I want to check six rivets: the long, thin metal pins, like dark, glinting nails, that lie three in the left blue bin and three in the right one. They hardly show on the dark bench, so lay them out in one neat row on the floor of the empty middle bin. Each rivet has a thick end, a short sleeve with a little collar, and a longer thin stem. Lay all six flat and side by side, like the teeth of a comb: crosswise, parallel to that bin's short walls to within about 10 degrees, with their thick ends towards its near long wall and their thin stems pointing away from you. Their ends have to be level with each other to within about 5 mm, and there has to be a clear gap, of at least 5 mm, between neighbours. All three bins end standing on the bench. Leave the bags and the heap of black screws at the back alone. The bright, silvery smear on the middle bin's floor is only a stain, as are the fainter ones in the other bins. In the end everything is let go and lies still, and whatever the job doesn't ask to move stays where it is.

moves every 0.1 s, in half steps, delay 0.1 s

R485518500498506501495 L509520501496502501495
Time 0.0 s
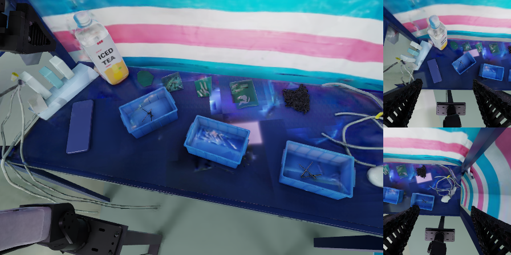C563 R601561287506590543598503482094 L428558326506589545599501483094

R471534497496510500495 L520538503490506502495
R444564494492522501494 L538572504483512505494
R431572493494532500494 L550588512481514506494
R423582492496544500494 L559608517476516510494
R425588496497552499494 L561616523476516510494
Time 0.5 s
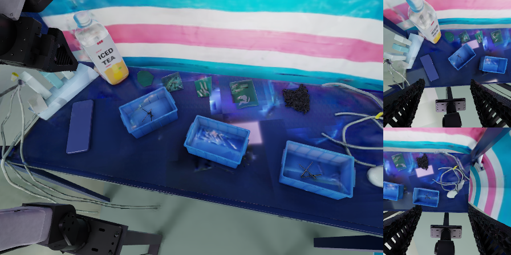C563 R589575286504595532598503479085 L435571325508595532597501474085

R426592499499558498494 L562618525477514512494
R428592503500562500494 L561618523477514513494
R430596509501564502494 L559620524477514513494
R432606512499564503494 L557622524478514515494
R445614520497560503494 L546618524480514515494
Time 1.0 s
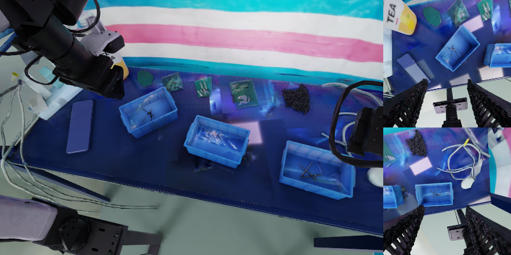C563 R571593283510597522591500460076 L447595326503599511592501461075

R458614523498556505494 L539612523482514514494
R477588529503546503494 L525586520489508511494
R486566525505532502494 L517566517494506507494
R493534520507520501494 L508534510500502504494
R498516512506512500494 L504518505499502503494
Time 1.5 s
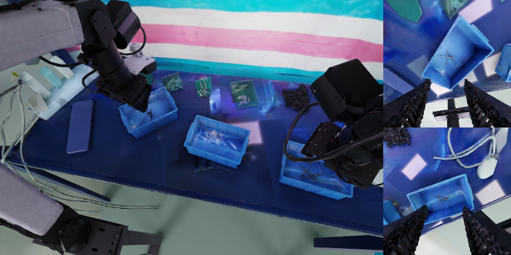C563 R562615285513598514577499436064 L455616330496600499589503454062

R501508504504508499494 L502508499499500503494
R503508497499506496494 L500508496497500503494
R505506491499504496494 L500508494497500503494
R505506491496504495494 L500508494497500503494
R505506491496502495494 L499508492495500504494
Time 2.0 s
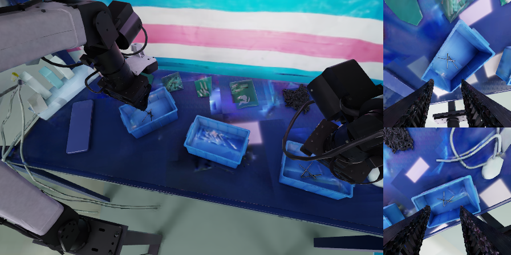C563 R561616287512598516575502434055 L455617331497600500588503454052

R505506491496502495494 L499508492495500504494
R505506491496502495494 L499508492495500504494
R505506491496502495494 L499508492495500504494
R505506491496502495494 L499508492495500504494
R505506491496502495494 L499508492497500503494
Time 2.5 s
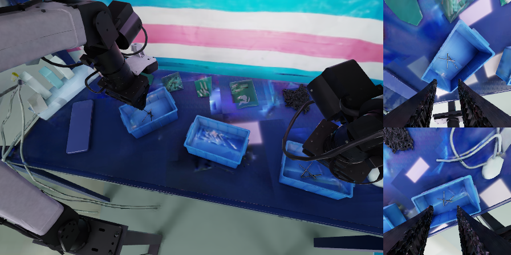C563 R561616287512598516575502433043 L455617331497600500588503454040

R508506493496502495494 L500508494497500503494
R509504494499502496494 L499508492495500504494
R507502495499502496494 L499506492495500504494
R507502495499502496494 L499506492495500504494
R506500498499502498494 L500506494497500503494
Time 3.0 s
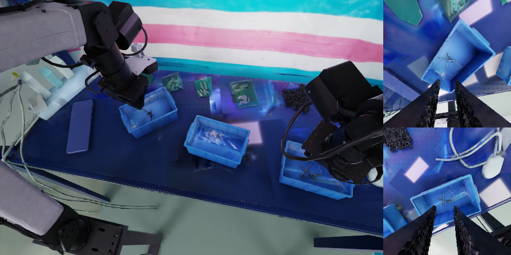C563 R561617287513598516574501433033 L455617331497600500588503454029

R506500498499500498494 L500506494497500503494
R506500498499500498494 L500506494497500503494
R506500498499500498494 L498506494497500503494
R505500496499500498494 L498506494
R505500496499500498494 L498506494
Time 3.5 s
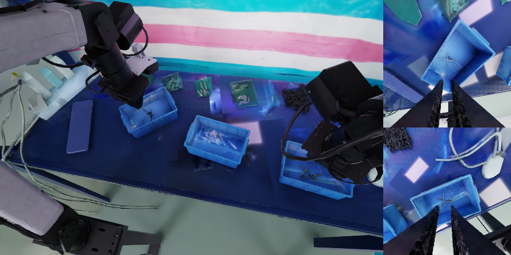C563 R561617287513598516574501433023 L455617331496600500588503453018

R506500498499500498494 L498506494
R506500498 L500506494
R506500498 L500506494
R506500498 L499504496
R505500496 L499502496
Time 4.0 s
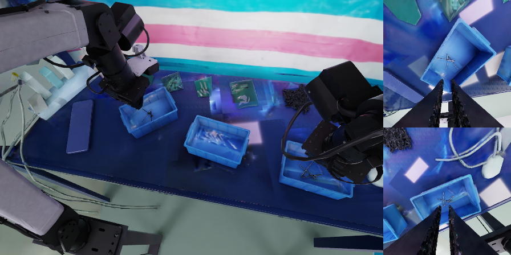C563 R561617287513598516574501433016 L455618331496600500588504453018

R503500497 L499502496
R503500497 L499502496
R504500499 L499500496
R504500499 L499500496
R501492497497470499500 L499494496505468496500
R499486498497440499500 L499486498510438494500
R495480498496414501500 L499478503518414491500
R488474498498400505500 L503460512528402489500
R479478502497392508500 L504458522535396490500
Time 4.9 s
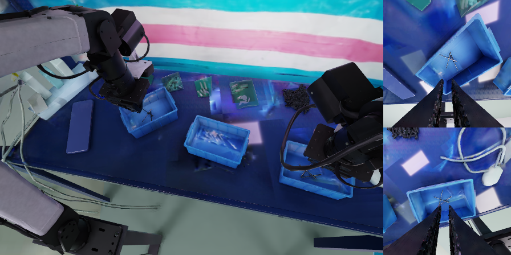C563 R562617286511598515588497453016 L454620329495600499597504477018

R472488500497388508500 L505466528538392493500
R473500502495386509500 L502482532536390498500
R474504506495386509500 L499492530537388500500
R475506512497386510500 L496494532538388504500
R473510513497384510500 L493498531537386507500
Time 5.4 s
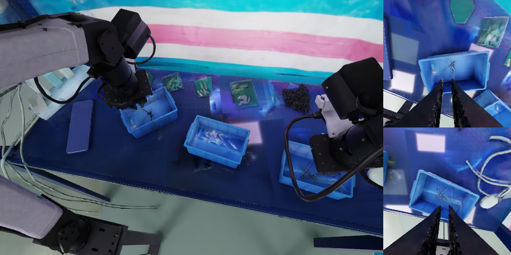C563 R561616286502599513599497514016 L455618330490599513592504538018

R471518518499406509500 L489506532531406507500
R470522523502426510500 L489518532523426508500
R472512522504452511500 L491506532519452505500
R477504518504470511500 L497490529516470502500
R482498514504484511500 L500480526515484500500
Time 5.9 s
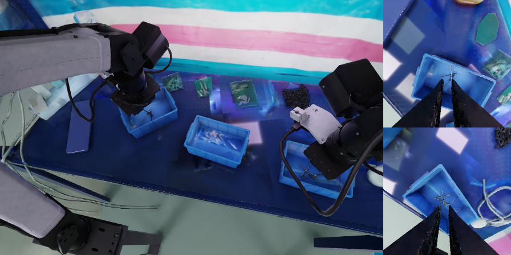C563 R559620287497600508583498556016 L453622331477596516565503576018

R483496511503490512500 L501480523513490501500
R484496509502492510500 L500484517509494501500
R484496509502494510500 L500484517507496501500
R484496509502494510500 L500484517507498501500
R484496509502494510500 L500484515507498501500
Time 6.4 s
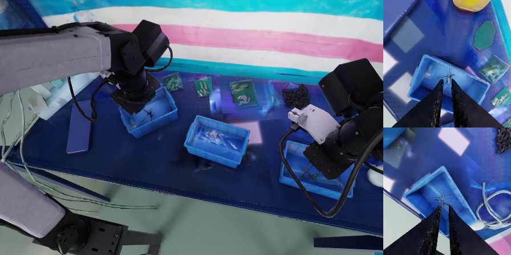C563 R559620288496600508581498559016 L453622332477596518562500579018

R484496509502496510500 L500484515507498501500
R484496509502496510500 L500484515507498501500
R484496509502496510500 L500484515507498501500
R484496509502496510500 L500484515507498501500
R484496509502496510500 L500484515507498501500
R484496509502496510500 L501486513507498501500
R487496510502496510500 L501490508
R490496508503496507500 L499496503
R494494507
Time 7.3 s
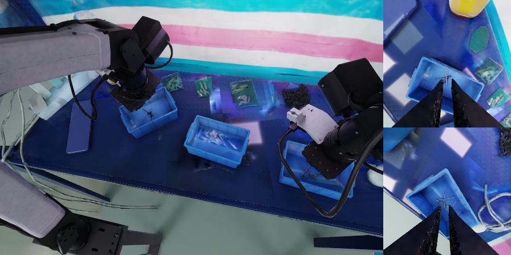C563 R558621288493599508580501560016 L453620334476595520561499579018

R496494506
R498494505
R498494505
R498496505
R498494505
R500494504
R500496504
R500496504
R493516505 L497514503500502500495
R491532506 L495528504500502500495
R491538504 L494534502498502501495
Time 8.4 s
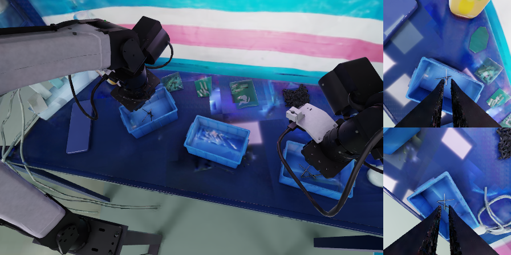C563 R557621289492599509579501561016 L454620335476595521561498579014

R491540499498498501500 L488544496
R490532502 L486548493494502502500
R488530503 L484548493493502503500
R489524500 L486540493494504502500
R491520499 L487536494494504502500
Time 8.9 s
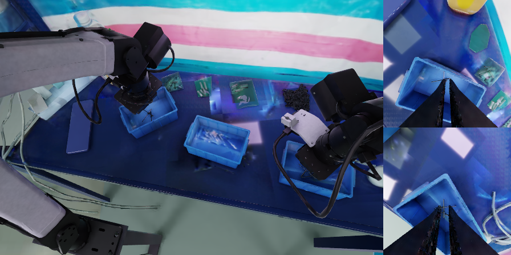C563 R557628290492599508579501561016 L454624336477595523561496579010

R493518499 L486536491493502503500
R492522497 L486536493493502503500
R493518494 L484534491493502503500
R493516494 L483534490493502503500
R493514494 L482532488491502504500
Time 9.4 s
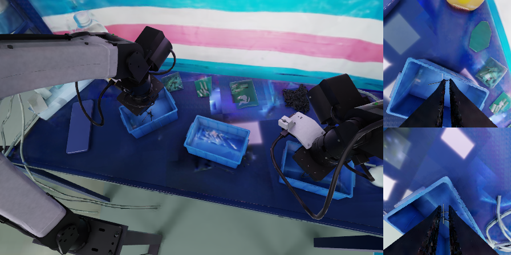C563 R556631290492599509579501562016 L455626336478595524562495579010

R493514494 L483530490491502504500
R494514491 L482530488491500504500
R495510493 L482528488491500504500
R495508493 L482526488493500503500
R494506491 L482526488493500503500
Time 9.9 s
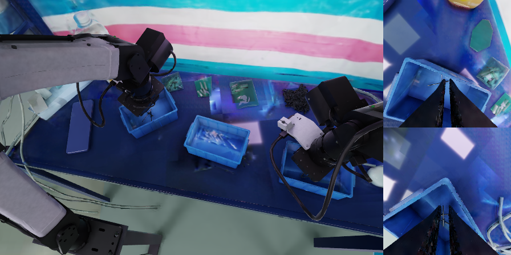C563 R556632290492599510579500562016 L455628336478595524562495578010

R494506491 L481524486491500504500
R494506491 L482524488491500504500
R494506491 L482522488491500504500
R494506491 L482522488491500504500
R494506491 L482522488491500504500
R497506493 L482522488493500503500
R498504494 L482522488493500503500
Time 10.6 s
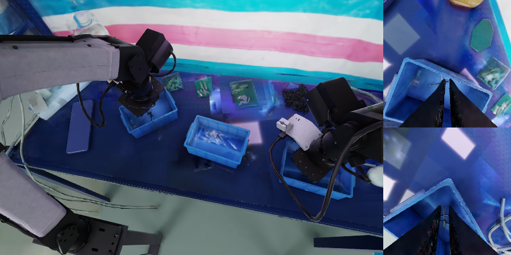C563 R555633290492599509578501562016 L455628336478595524562495578010

L484520487493502503500
L487516490493502503500
L490516491494502502500
L490516491494502502500
L490516491494500502500
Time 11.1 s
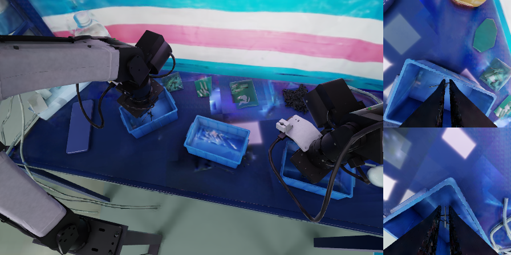C563 R555633289491599509579501562016 L454629336477595523562496579010

L490516491494500502500
L490516491494500502500
L490516491494500502500
L490516491494500502500
L490514491494500502500
L491508495
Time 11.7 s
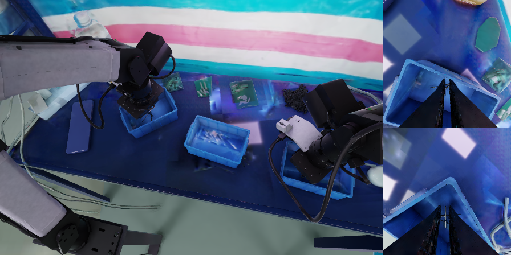C563 R555633289491599509579501561016 L453630335476595522562497579010

L497504497
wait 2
R500502500 L499506498
R500506500 L499512498
R500506500 L499514498
R501508502 L500512500
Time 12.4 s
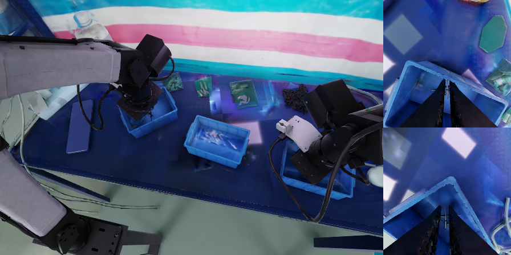C563 R555633289491599509579501561016 L452631335476595521562498579010

R501506502 L500506500
R501506502
R501506502
R501506502
R501506502
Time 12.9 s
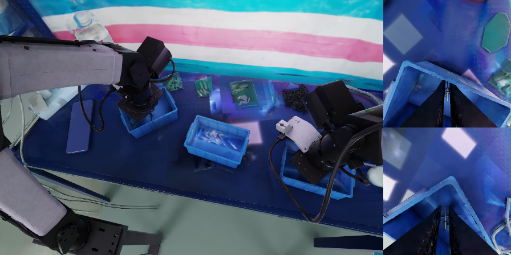C563 R555634289491599509579501561016 L452633335476595521562499579010

R501506502
R501506502
R501506502
R501506502
R501506502
R500506500500500500495 L502502499
R501508502500500500495 L502506499
R501508502500500500495 L502508499
R503508501500500500495 L502508499
R504508500499500498495 L503508501
R506508498499500498495 L503506501
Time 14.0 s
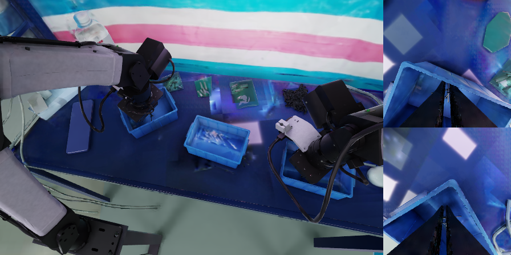C563 R555634290490599509579502561006 L452633335476595521562498579010

R506508498 L502506499
R508508499 L502506499
R510484498 L502506499
R510460498 L502506499
R509412496500506496500 L502506499
R506366500500512496500 L502506499
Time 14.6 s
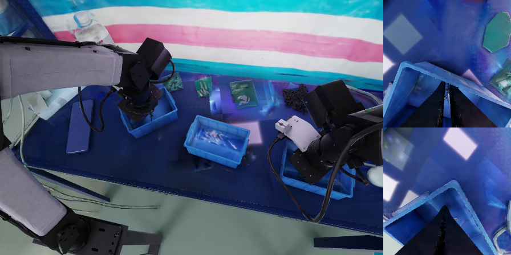C563 R554633289489599508579504561001 L452633335476595521562498579010

R470348523505540496500 L502506499
R440360533502566495500 L502506499
R408416535495586493500 L502506499
R399466538491600493500 L502506499
R400500547487608490500 L502506499
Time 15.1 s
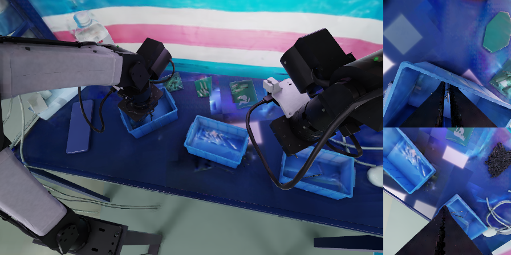C563 R539611298488598515591505540000 L452633335476595521562498579010

R399502555492612490500 L502506499
R408504561499610492500 L502506499
R418512554503606490500 L502506499
R453522532502582488500 L502506499
R479528517499560487500 L502506499
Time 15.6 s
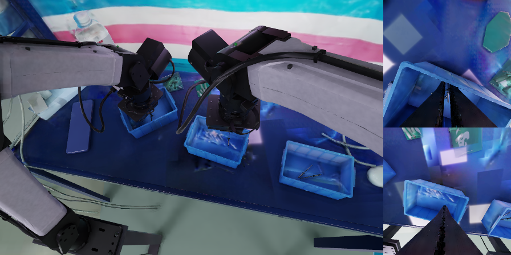C563 R512618309496599513598506483000 L452633335476595521562498579010

R509510505501538487500 L502506499
R518490508504522488500 L502506499
R521478509504514490500 L502506499
R521476509504508490500 L502506499
R521478509504506490500 L502506499
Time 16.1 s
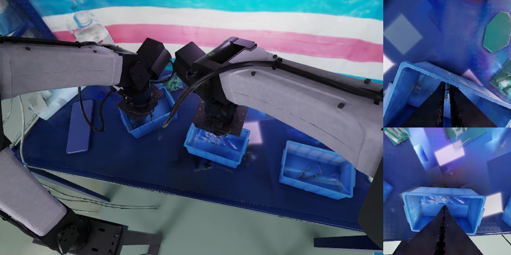C563 R509623309500599511593504465000 L452633335476595521562498579010

R522480506504504490500 L502506499
R522480506504502490500 L502506499
R522480506504502490500 L502506499
R522480506504502490500 L502504499
R522480506504502490500 L502506499
R520480507504502490500 L502506499
R522480506504502490500 L502506499
R517480506503502490500 L502506499
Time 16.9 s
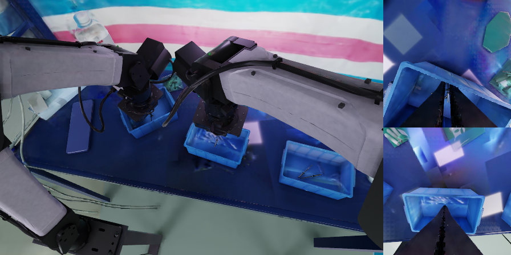C563 R509623310501599511593503464000 L452633335476595521562498579010

R515480505503502492500 L502506499
R513482506503502492500 L502506499
R513484506503502492500 L502506499
R513484506501502493500 L502506499
R513484506502502495500 L502506499
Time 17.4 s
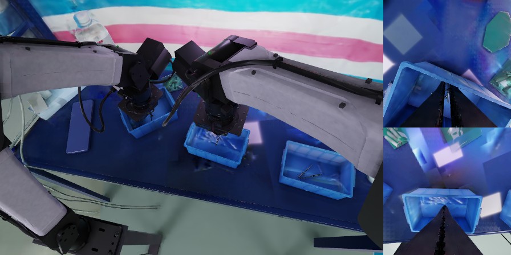C563 R510622310502599512593502464000 L452633335476595521562498579010

R513484506502502495500 L502506499
R512486504501500493500 L502506499
R512486502501500493500 L502506499
R512486502502500495500 L502506499
R512486504502502495500 L502506499
R512486504502502495500 L502506499
R512488504502500495500 L502506499
R509508501502500495500 L502506499
R508524499502500495500 L502506499
R508530499502500495500 L502504499
R507534501502502495500 L502506499
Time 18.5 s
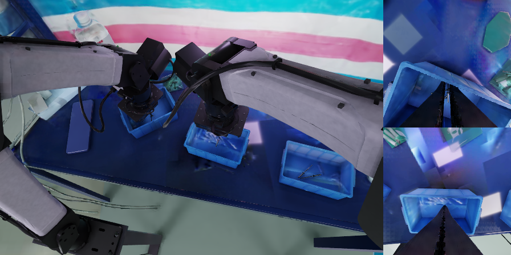C563 R510624309503599511593501464000 L452633335476595521562498579010

R502532506505502496500 L502506499
R501532504505502496500 L502506499
R503528501502500495500 L502506499
R503526503502500495500 L502506499
R504524505502500495500 L502506499
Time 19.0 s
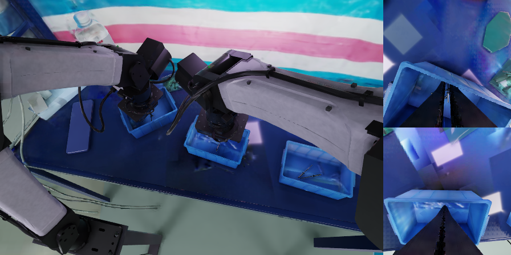C563 R510628309503599511593501463000 L452633335476595521562498579010

R508526503502500495500 L502506499
R507522501502500495500 L502506499
R507520501502500495500 L502506499
R507518501502500495500 L502504499
R507518501502500495500 L502506499
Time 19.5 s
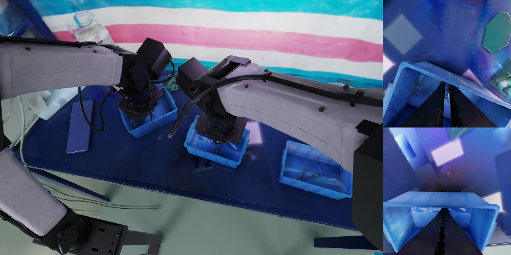C563 R510631309503599512593502463000 L452633335476595521562498579010

R507516501501500493500 L502506499
R507514501501500493500 L502506499
R507512501501500493500 L502506499
R507508501502500495500 L502506499
R508506503502500495500 L502506499
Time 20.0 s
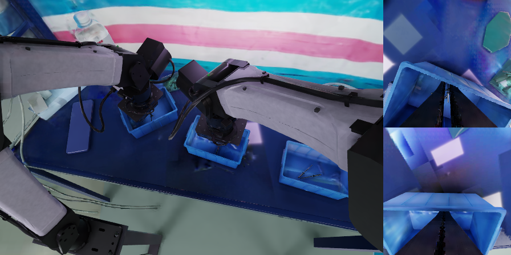C563 R510633309503599511593502463000 L452633335476595521562498579010

R508506503502500495500 L502506499
R509506501501500493500 L502506499
R509506501501500493500 L502506499
R509506501501500493500 L502506499
R508506503502500495500 L502506499
R508506503502500495500 L502506499
R507506501 L502506499
R507506501 L502504499
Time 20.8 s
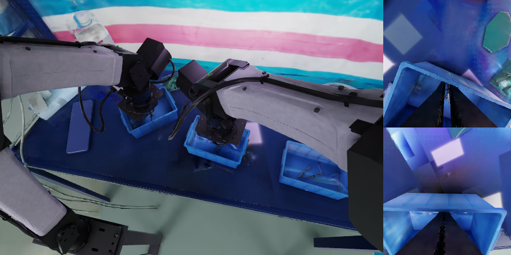C563 R510633309503599512593502463000 L452633335476595521562498579010

R507506501 L502506499
R507506501 L502506499
R507506501 L502504499
R507506501 L502506499
R507506501 L502506499
R506504500 L502506499
R504504500 L502506499
L502506499
L502506499
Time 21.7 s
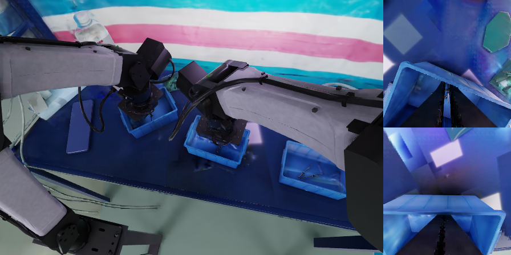C563 R511633309504599512593500463000 L452633335476595521562498579010

L502506499
R502502499499500498510 L502506499500500500495
R501502497499500498510 L502508499500500500495
R500476500500500500507 L502508499497502499495
R500448500 L504508499
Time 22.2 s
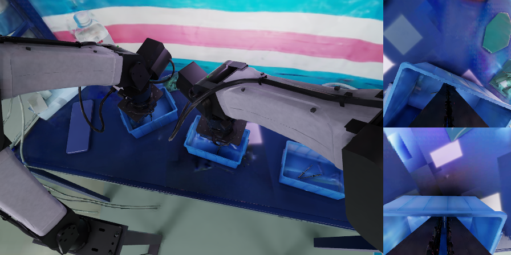C563 R511634309505599513593500463009 L452633335476595521562498579001

R503404497500492500500 L504508499
R507364495500484500500 L504508499
R529360482499452503500 L504508499499500498507
R555366465495424504500 L504508499
R577396445493402503500 L504486494
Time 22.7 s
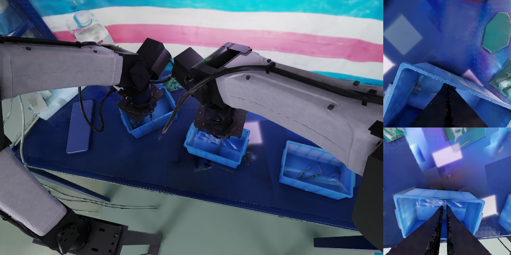C563 R511623309505599512596499474009 L452633335476595521562498578000

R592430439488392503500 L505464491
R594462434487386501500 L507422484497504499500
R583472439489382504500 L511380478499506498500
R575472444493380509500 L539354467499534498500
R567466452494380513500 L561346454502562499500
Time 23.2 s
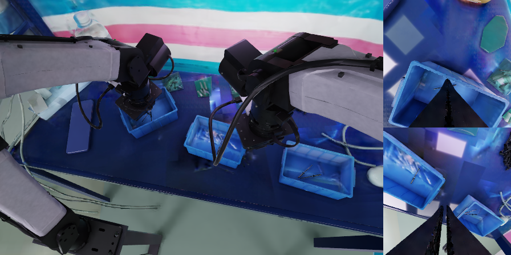C563 R532616297504600503594495533009 L452627335476595520563500578000

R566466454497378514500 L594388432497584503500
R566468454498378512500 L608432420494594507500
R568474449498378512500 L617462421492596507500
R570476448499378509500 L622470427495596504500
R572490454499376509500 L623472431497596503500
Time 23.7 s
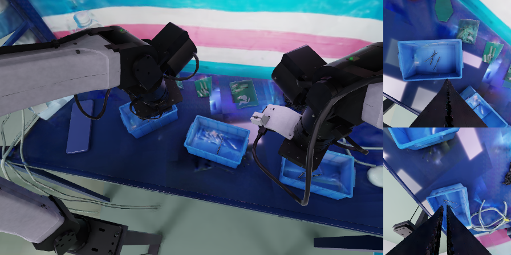C563 R549616288504600497553500585009 L473615325487595529593502536000

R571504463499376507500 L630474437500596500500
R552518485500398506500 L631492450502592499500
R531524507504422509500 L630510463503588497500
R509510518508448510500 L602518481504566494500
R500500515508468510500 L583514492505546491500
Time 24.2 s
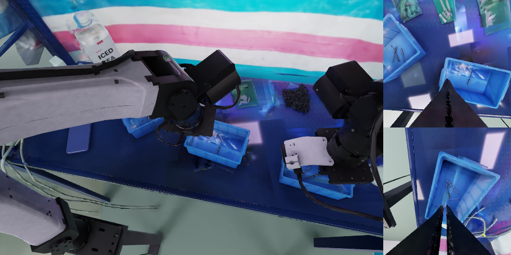C563 R562620282505600494499506600009 L494619314498596528598508480000

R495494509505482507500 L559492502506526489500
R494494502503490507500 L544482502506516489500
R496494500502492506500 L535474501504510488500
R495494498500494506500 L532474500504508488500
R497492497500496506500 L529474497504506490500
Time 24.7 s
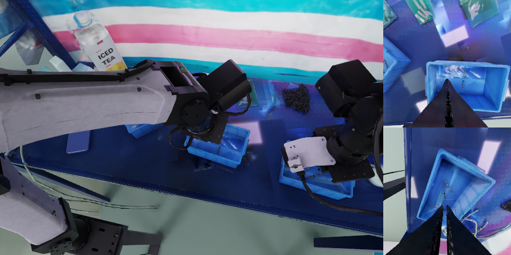C563 R562621284505600497490503599009 L499623314502596529594508467000

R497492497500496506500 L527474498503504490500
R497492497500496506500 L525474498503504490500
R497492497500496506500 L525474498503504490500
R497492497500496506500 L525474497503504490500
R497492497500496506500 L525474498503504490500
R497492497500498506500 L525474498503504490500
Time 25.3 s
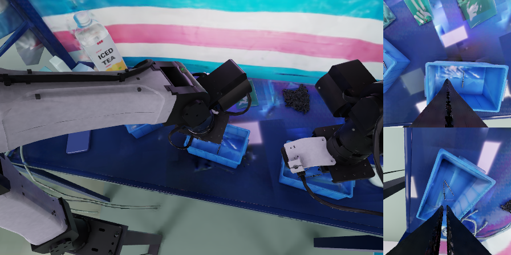C563 R562621284505600497489503599009 L500623314502596529594508467000

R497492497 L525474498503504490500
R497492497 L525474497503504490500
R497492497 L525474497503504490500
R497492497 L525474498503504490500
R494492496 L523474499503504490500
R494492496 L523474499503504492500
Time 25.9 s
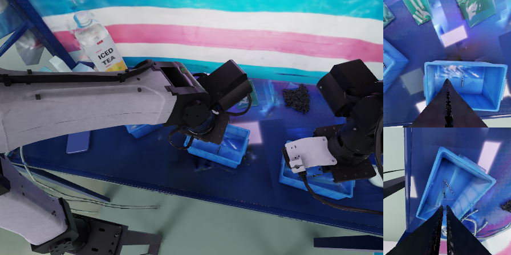C563 R562621284504600497489503599009 L500623314503596528594507466000

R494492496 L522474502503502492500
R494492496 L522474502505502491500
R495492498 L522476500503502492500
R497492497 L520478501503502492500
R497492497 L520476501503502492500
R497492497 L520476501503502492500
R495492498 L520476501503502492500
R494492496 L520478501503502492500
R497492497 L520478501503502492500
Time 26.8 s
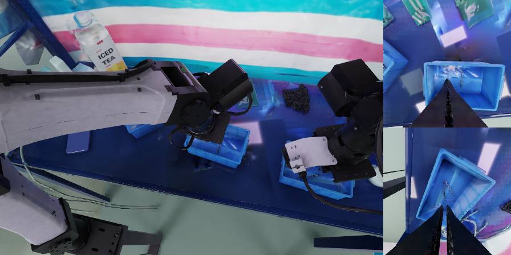C563 R562621284503600497488503599009 L501623314503596529594507466000

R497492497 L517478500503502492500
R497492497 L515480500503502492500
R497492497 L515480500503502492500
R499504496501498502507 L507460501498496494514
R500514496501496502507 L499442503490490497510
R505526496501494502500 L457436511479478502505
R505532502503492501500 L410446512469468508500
